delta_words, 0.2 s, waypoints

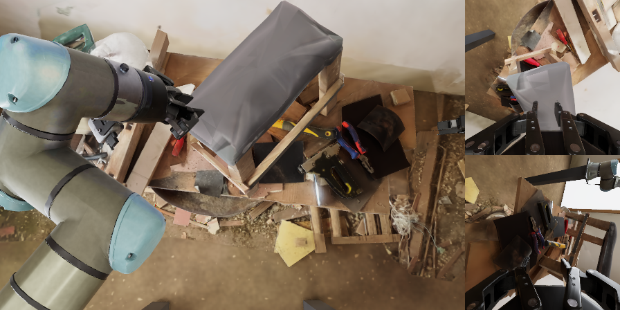R 529 765 283, -82 58 6, -58 -81 -12, 55. L -72 553 245, 44 86 27, -55 1 84, 31. Camera 939, 1 96 27, 100 -1 0

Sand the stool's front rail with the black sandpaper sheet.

R right 10 down 40 away 40 tipnear 3 ccw 3 tipleft 9 close 8 L right 60 down 10 away 30 tipaway 1 cw 10 close 12
